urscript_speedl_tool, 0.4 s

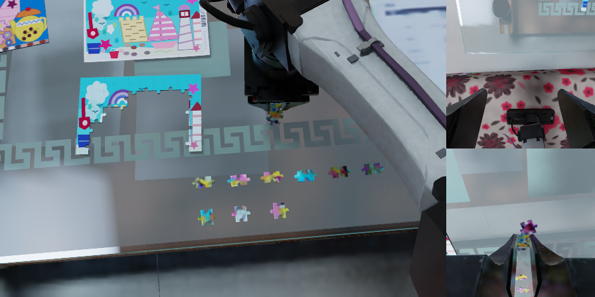R 42 689 297, 1 97 25, 100 -1 -1, 15. L -375 411 97, -2 87 50, 100 -1 6, 87. Camera 704, -3 95 32, 100 3 0

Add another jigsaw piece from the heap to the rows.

speedl(in_tool([0.022, -0.005, -0.058, 0.05, 0.12, 0.03]), a=5) # right
rq_move(226) # right
speedl(in_tool([0.000, 0.000, 0.000, 0.00, 0.00, 0.00]), a=5) # left
rq_move(0) # left
